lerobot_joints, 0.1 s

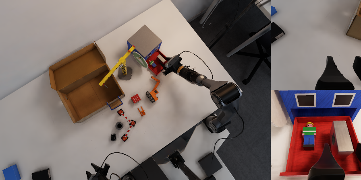R joints -2 111 -45 -27 -30 18, 459 -280 44, 80 14 -59, 18 -98 0, 45. L joints 18 29 -27 3 39 -4, 189 373 208, 72 32 -62, 40 -92 -2, 35. Camera 270 65 1088, 13 -9 -99, -56 -83 0
{"right_j1.pos": -2.1, "right_j2.pos": 111.0, "right_j3.pos": -45.5, "right_j4.pos": -27.0, "right_j5.pos": -29.6, "right_j6.pos": 18.3, "right_grip.pos": 45, "left_j1.pos": 17.7, "left_j2.pos": 29.3, "left_j3.pos": -27.5, "left_j4.pos": 3.4, "left_j5.pos": 39.0, "left_j6.pos": -4.0, "left_grip.pos": 36}

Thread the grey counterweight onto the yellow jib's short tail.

{"right_j1.pos": -1.7, "right_j2.pos": 111.0, "right_j3.pos": -45.5, "right_j4.pos": -25.9, "right_j5.pos": -30.6, "right_j6.pos": 17.6, "right_grip.pos": 42, "left_j1.pos": 17.7, "left_j2.pos": 29.3, "left_j3.pos": -27.5, "left_j4.pos": 3.4, "left_j5.pos": 39.0, "left_j6.pos": -4.0, "left_grip.pos": 36}
